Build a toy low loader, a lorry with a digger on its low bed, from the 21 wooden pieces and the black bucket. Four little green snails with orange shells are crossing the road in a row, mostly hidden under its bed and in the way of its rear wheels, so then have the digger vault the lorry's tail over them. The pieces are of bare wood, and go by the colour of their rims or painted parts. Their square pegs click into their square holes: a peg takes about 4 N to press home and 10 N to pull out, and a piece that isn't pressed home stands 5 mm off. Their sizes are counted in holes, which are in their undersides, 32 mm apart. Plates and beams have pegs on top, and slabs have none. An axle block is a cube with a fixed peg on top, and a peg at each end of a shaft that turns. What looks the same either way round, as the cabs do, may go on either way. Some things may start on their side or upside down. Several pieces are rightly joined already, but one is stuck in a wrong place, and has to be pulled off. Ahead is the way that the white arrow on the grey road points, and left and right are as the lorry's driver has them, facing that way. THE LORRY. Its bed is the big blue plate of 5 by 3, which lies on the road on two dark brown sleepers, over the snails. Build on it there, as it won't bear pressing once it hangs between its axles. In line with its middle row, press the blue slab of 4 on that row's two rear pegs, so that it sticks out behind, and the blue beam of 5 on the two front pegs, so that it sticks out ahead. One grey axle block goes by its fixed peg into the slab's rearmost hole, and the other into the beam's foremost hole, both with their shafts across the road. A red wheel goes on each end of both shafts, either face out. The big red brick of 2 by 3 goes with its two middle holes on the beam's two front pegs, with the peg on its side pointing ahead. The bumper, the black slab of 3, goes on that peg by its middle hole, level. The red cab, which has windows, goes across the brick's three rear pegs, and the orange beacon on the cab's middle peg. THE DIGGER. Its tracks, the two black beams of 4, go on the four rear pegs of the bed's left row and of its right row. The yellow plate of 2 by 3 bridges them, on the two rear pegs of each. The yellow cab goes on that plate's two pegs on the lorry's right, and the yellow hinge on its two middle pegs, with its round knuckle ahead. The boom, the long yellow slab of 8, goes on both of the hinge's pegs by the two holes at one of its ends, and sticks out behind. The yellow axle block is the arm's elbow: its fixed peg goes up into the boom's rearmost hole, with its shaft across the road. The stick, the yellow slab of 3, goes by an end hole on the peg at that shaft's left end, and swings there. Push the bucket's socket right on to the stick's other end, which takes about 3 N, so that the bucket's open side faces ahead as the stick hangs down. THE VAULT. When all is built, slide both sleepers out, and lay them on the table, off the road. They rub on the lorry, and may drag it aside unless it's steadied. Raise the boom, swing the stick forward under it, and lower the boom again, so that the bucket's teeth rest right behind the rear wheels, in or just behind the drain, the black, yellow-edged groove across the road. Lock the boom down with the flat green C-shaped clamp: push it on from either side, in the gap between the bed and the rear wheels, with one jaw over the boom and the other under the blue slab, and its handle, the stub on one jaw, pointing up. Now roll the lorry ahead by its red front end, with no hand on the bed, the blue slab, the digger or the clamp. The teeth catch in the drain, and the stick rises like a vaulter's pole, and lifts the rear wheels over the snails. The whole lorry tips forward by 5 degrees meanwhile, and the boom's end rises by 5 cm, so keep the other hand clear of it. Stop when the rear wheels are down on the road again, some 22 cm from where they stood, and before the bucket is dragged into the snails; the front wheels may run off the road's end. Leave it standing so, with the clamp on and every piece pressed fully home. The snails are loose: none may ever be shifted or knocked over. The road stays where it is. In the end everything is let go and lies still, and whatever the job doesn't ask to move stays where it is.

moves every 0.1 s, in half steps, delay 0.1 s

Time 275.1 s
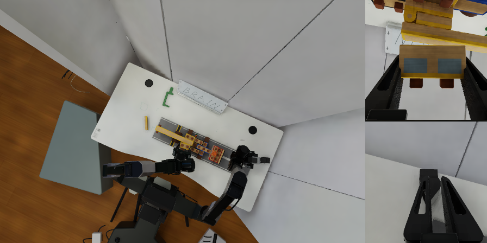C584 R624830220596526488488500401018 L503819244528571564406508533063

L499538484506512511490
L498534490504508507490
R498498502 L498526492502506508490
L499522494501504506490
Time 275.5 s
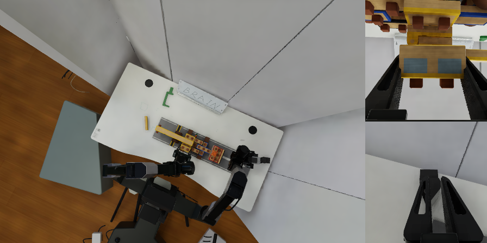C584 R624830219596526488488500401018 L503825241529571564408502539063

L499514496
L500514502
L501514506
L502516510
